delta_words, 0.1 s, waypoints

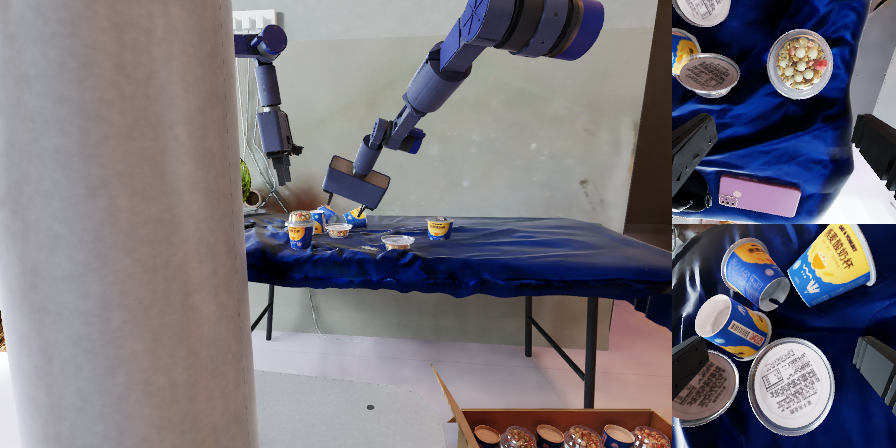R 25 135 978, -22 66 72, 93 37 -5, 81. L -122 52 870, 15 99 2, -3 3 -100, 71. Camera 217, 0 18 98, 100 0 0

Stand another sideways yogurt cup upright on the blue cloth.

R right 28 down 13 away 39 tipaway 5 ccw 16 tipright 25 open 1 L right 0 tipaway 0 open 1
